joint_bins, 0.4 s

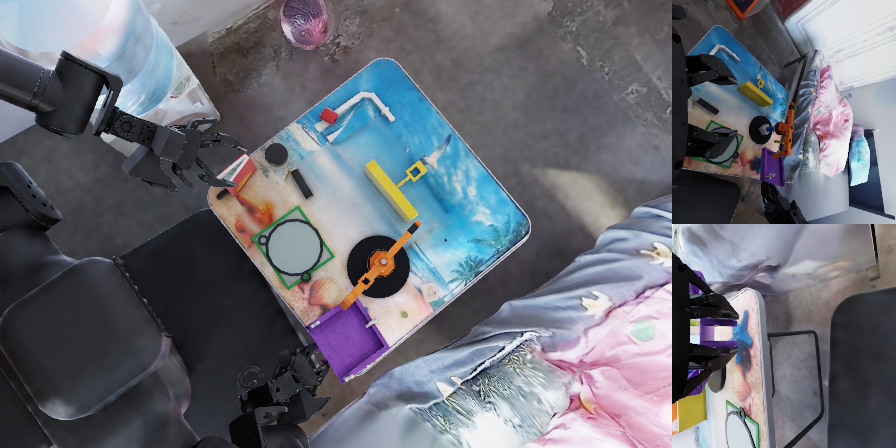R joints -28 -62 113 -122 106 28 64, 207 -222 63, 59 -4 -81, 10 99 3, 34. L joints 0 102 -41 -143 53 0 3, 323 160 323, 51 -69 -51, -85 -49 -18, 59. Camera 313 -153 1497, 7 9 -99, 78 -62 0

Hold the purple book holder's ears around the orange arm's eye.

123 120 128 113 116 119 126 0 133 112 131 125 118 151 133 122
